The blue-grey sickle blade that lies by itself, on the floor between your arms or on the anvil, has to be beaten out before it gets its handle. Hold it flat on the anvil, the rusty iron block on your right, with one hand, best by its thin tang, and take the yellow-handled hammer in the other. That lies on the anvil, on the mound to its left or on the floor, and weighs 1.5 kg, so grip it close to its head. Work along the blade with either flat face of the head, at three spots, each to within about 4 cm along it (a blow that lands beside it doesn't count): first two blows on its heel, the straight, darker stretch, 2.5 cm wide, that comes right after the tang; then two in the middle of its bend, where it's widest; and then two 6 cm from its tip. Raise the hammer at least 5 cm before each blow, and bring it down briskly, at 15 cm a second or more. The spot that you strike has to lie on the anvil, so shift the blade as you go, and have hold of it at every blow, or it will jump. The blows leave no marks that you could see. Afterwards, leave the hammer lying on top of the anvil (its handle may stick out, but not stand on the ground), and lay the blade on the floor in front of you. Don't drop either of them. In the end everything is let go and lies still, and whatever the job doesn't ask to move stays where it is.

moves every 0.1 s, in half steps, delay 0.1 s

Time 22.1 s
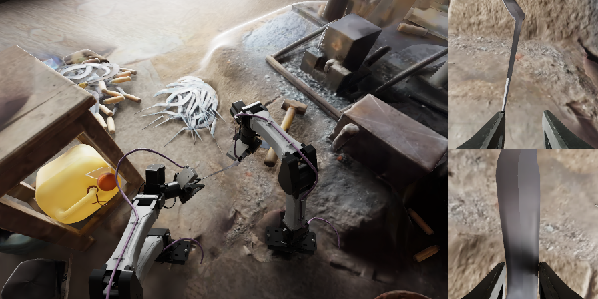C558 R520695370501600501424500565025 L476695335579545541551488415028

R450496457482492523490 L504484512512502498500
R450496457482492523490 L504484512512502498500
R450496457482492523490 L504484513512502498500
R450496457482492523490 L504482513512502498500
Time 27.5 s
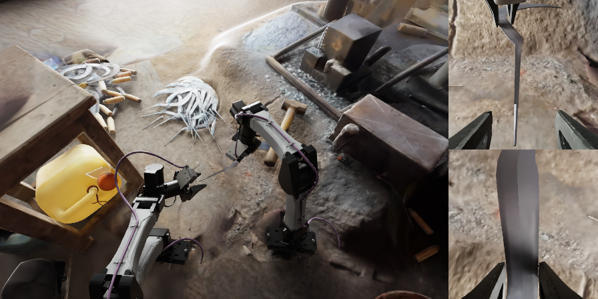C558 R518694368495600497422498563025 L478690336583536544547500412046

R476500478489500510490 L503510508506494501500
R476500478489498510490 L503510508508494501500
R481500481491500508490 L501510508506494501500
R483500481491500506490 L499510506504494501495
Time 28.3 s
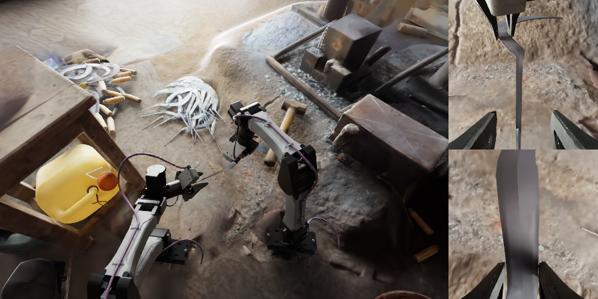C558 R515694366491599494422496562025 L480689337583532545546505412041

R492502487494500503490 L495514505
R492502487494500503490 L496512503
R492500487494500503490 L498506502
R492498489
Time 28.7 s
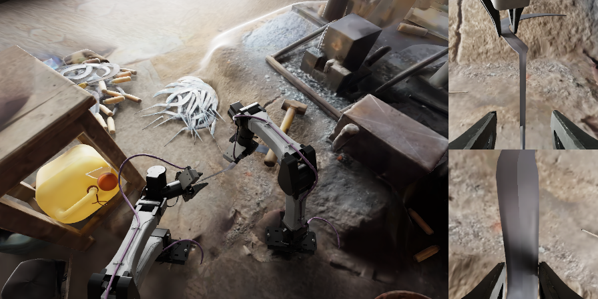C558 R514695365490599493421496562025 L479690337582533547548505412041

R495500493
R497500496
hold
hold
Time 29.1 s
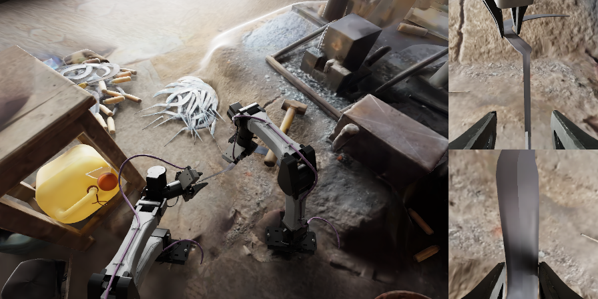C558 R513694364489599492421497562025 L479691338581533548549506413041

hold
hold
L504500497498500500482
L506498497498500500482
L506498499500500500468
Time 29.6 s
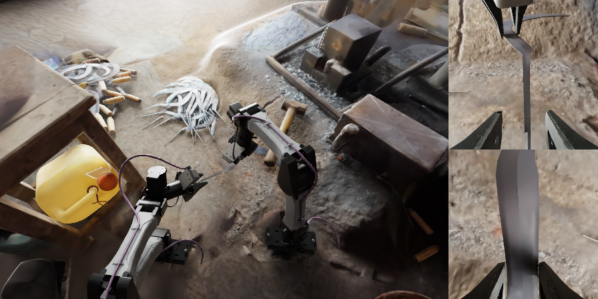C558 R513694364489599491422497562025 L480691337582533547548506413028

L502498500498500500477
L498498502500498500493
hold
hold
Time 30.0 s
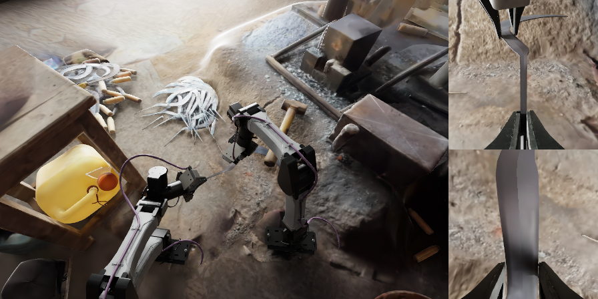C558 R513694364489599492422497562025 L480690337582533547548506413004

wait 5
R500500502500500500519
R500502500500500500519
R500502500500500500517
R502504498 L502496500
R502504498 L504492497504504497497
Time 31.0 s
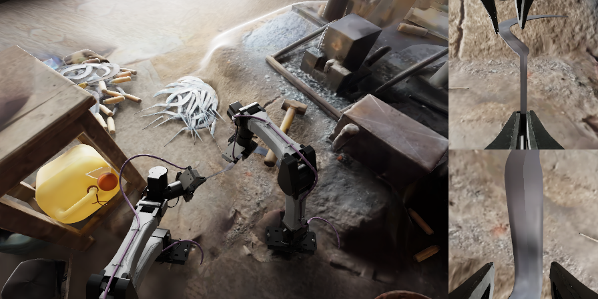C558 R513694364489599492421496562042 L479691337580535548550504414004

R502504498 L506492497504506497497
R504482499500500500511 L506492497504506497497
R507460503502500502511 L506492497504506497497
R507448503505500503511 L506490497504506497497
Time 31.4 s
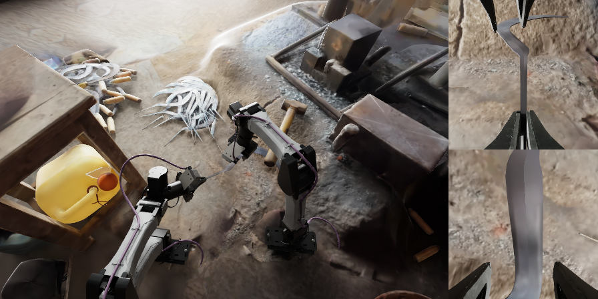C558 R513693364489599492421496562049 L480692337580535548550504414004

R509452503504500501506 L504490497506504497497
R511468502500510502505 L491490506497496496497
R514476510503522504500 L478492512491488495497
R514480522505536505500 L462484527483476495497
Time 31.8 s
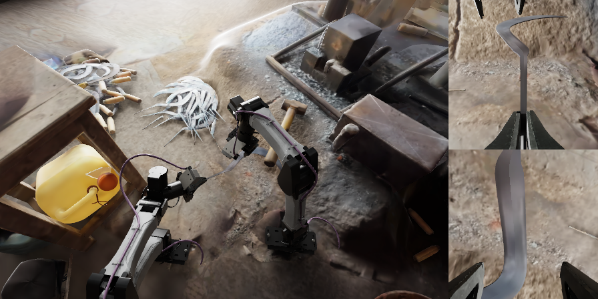C558 R513686365487599496422493563058 L480691337581534547549503413004

R515476532508546509500 L454476538475466496497
R512470538510548511500 L460456553477464498497
R511466541512550512500 L464446565482462501497
R508466535512540512500 L471456559487466504497
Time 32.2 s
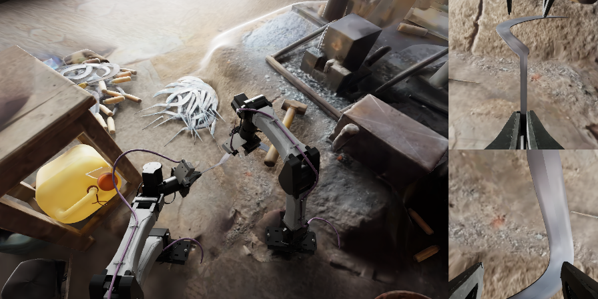C558 R515686368486599497434493575059 L475688342577535553558496419004

R507466533512538512505 L478454560491466506497
R507466533512538512505 L486450561497468507497
R508462535514538514500 L491442566499468506497
R510462535514538514500 L495432570505468505497
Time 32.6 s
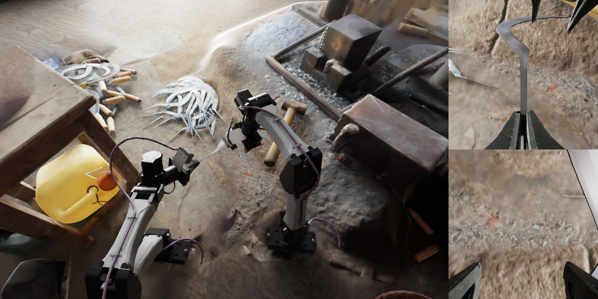C558 R516684372483599503450489586063 L473680350570538561568494427004

R510460537514538514500 L498424571509468505497
R510460537514538514500 L499422569512468502497
R512462537514540514500 L501416569516468499497
R514462536514540512500 L505410568518468499497
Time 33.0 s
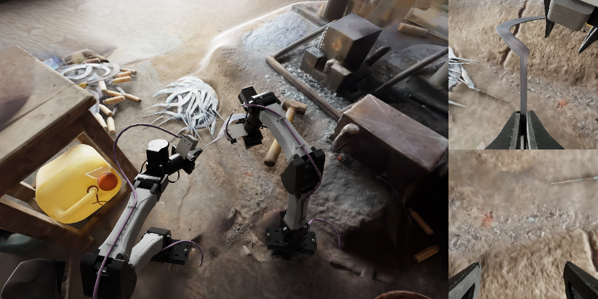C558 R518681376481598509468485594063 L476670360563538567574496433004

R514460536516540512500 L507402568520468497497
R516460538516540512500 L509396565523468494497
R519460539518540511500 L510392563525466492497
R521458541518540511500 L510392561525466490497
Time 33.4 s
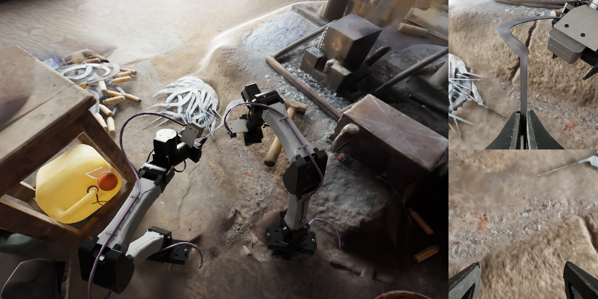C558 R519679379479597514486483597063 L481660367558535574579499439004

R523456543518542513506 L510388559523466490497
R526456544518544513506 L507384558522466488497
R523458541518540511500 L500394551520468489497
R528454544520542513500 L493410544517470491497
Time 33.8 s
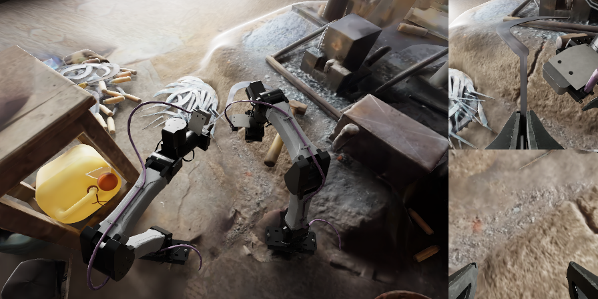C558 R522677382479596520505481598068 L488648374554528580583500444004

R530452546522548513500 L486424537513472492497
R537448551523554515500 L483444529509476494497
R539448552523556515500 L481458519507480495497
R539448552523556516500 L480472513506482497497
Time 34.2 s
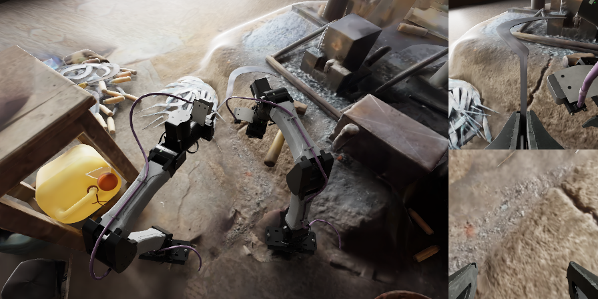C558 R526674387481594528527478594068 L489641378549523584586500449004

R541448552523558516500 L482478511506484497497
R543448550525558516505 L484476511506484499497
R545446549525558516505 L484476511506486499497
R547446549525558516505 L484476511506488499497
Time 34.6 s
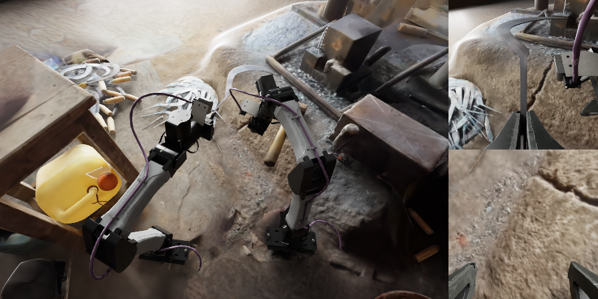C558 R531672391485592536551477583071 L488640378547523585587500451004

R550448546525558516500 L487480508504490497497
R550448546525558518500 L491490506502494498497
R552448546527558518500 L494498503
R554450544527558518500
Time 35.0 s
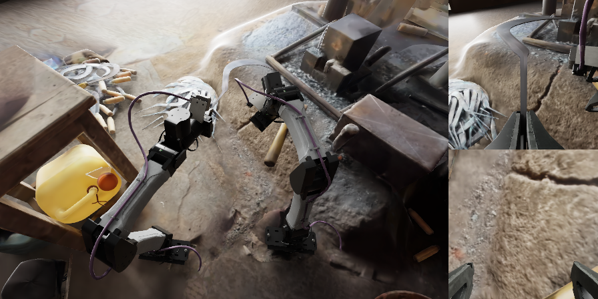C558 R537669396490590542572478565074 L487637379543521588590500456004

R556450544527558516500
R557454541525558516500
R557458539525558516500
R559458539527558516500
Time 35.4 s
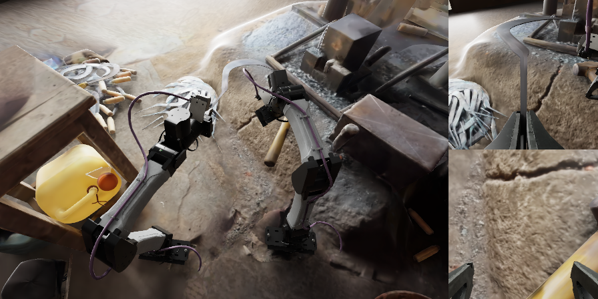C558 R543667399495588548587480546074 L487637379543521588590500456004

R559460541527558516500
R561462539527560516500
R563466536527560516500
R564468534527560516500
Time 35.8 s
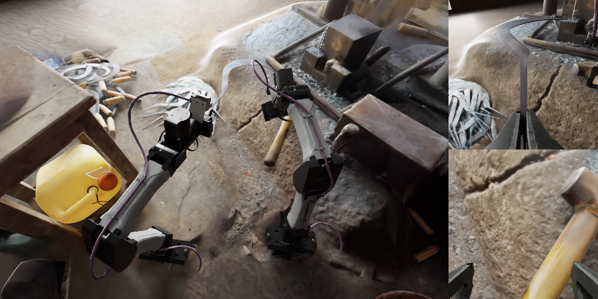C558 R552666402504585552597485517074 L487637379543521588590500456004

R564472534525558516500
R549476528522544511500
R547478527520540509500
R543480525520536509500
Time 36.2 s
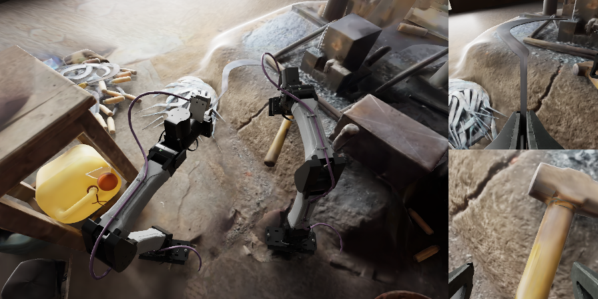C558 R558665404511583555599492493074 L487637379543521588590500456004

R545482527519536507500
R541484526519530505500
R536486524517526503500
R534488525517526503500
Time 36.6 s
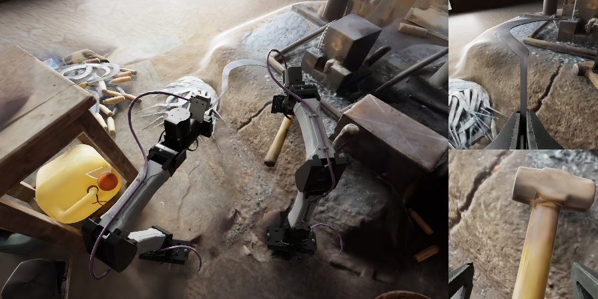C558 R562664405514582555598496480074 L487637379543521588590500456004

R536488524517526503500
R536488524517526503500
R536490524514524502500
R532490521514520500500
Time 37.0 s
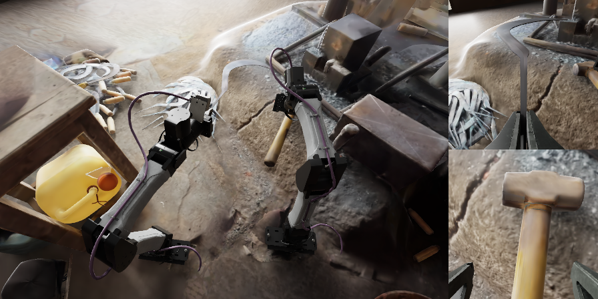C558 R565664405517581556596500471074 L487637379543521588590500456004

R526490522512514498500
R522492521512510496500
R520492521512508496500
R520492521512508496500
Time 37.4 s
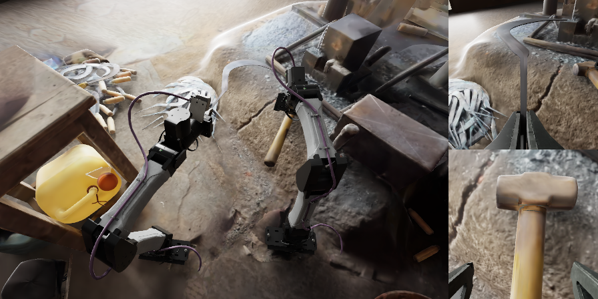C558 R566664406519581556594501467074 L487637379543521588590500456004

R520490521512508496500
R517490517510506496500
R510492513508504497500
R503496508
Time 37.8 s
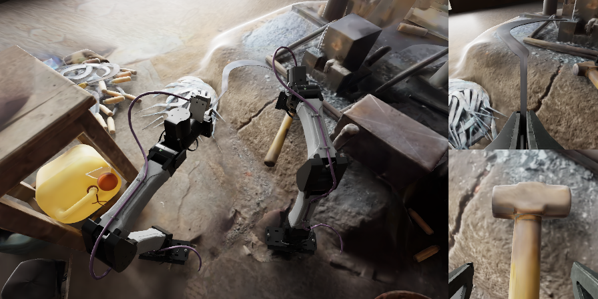C558 R568663408521578558593501464074 L487637379543521588590500456004

hold
hold
hold
hold
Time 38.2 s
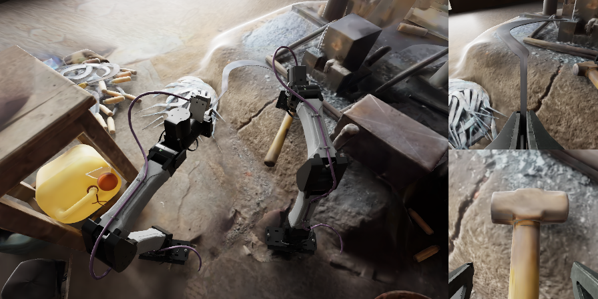C558 R569663408523577560593501463074 L487637379543521588590500456004

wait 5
R508528513498502502500
R516554526500506502500
R516552526
R522556533503506504493
R520546537507506503493
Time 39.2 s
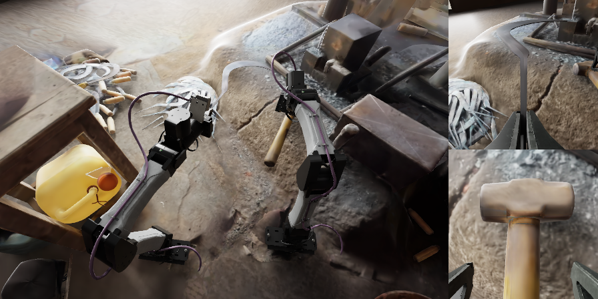C558 R570670410523579557592500461073 L487638379543521588590500456004

R520544537509506503495
R515536532507504503500
R511532529507502503500
R510524525507502503500
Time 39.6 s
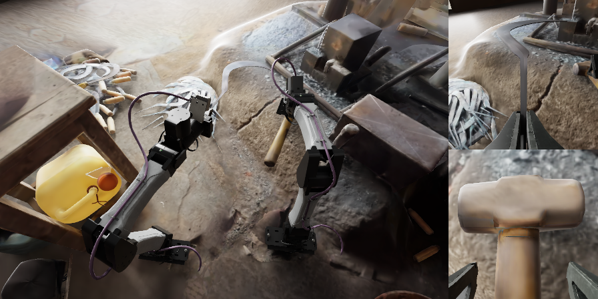C558 R573678413525579556591501459068 L487638379543521588590500456004

R508524521507500503500
R507522517
R507522515
R505516515
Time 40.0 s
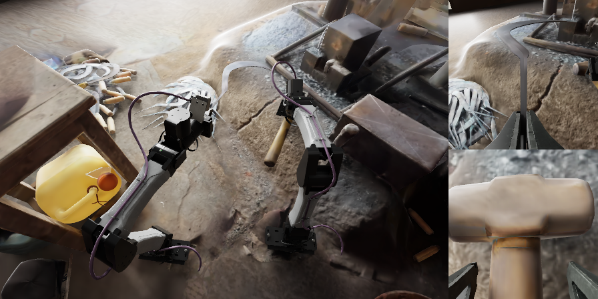C558 R574682415525578557591502458068 L487638379543521588590500456004

R502516514502500502495
R502518514502500502495
R502520512
R503516508
